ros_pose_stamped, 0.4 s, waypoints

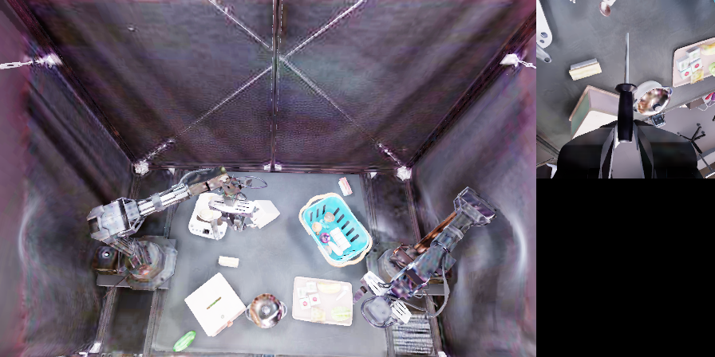R -170 -273 271, -37 43 -82, -76 -65 -1, 62. L 71 114 275, -40 -16 -90, -26 -93 28, 12. Camera -232 11 1256, 44 1 -90, 3 -100 0
right_pose: {position: {x: -0.1699, y: -0.2728, z: 0.2713}, orientation: {x: -0.868, y: 0.398, z: 0.269, w: 0.127}}
right_gripper: {position: 0.0618}
left_pose: {position: {x: 0.0709, y: 0.1140, z: 0.2748}, orientation: {x: 0.963, y: -0.155, z: -0.187, w: 0.115}}
left_gripper: {position: 0.0116}

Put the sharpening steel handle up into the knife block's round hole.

right_gripper: {position: 0.0628}
left_pose: {position: {x: 0.1093, y: 0.1023, z: 0.2615}, orientation: {x: 0.965, y: -0.147, z: -0.186, w: 0.111}}
left_gripper: {position: 0.0000}
